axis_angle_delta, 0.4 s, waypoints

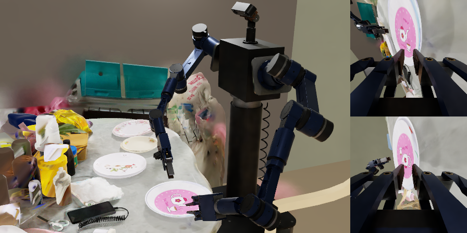R 448 287 66, 9 88 -47, -6 -46 -88, 16. L 472 562 73, 19 -85 -50, 5 52 -85, 17. Camera 935 1678 851, -32 -88 -34, -94 34 0

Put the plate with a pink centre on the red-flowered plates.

right position: 0.0 0.4 0.0; rotation: 0.76 -0.12 0.63 0.1; gripper: 1.7
left position: 0.0 0.0 -0.3; rotation: 0.67 -0.71 -0.21 0.2; gripper: 1.9
